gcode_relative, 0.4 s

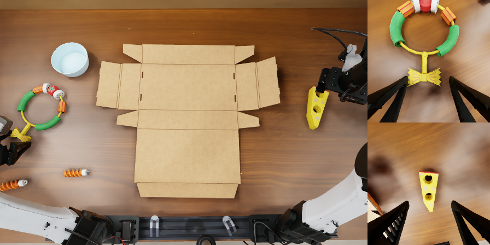R 370 -407 105, 11 -6 -99, -34 -94 2, 79. L 258 541 23, 50 -32 -80, -49 -87 4, 77. Camera 65 30 788, 30 0 -95, -1 -100 0

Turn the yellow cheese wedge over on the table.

T1 G91 G1 X0.0 Y0.0 Z0.0 A0.0 B0.0 C0.0 S79.2
T2 G91 G1 X-12.4 Y9.5 Z20.8 A-0.1 B-0.4 C0.5 S78.0
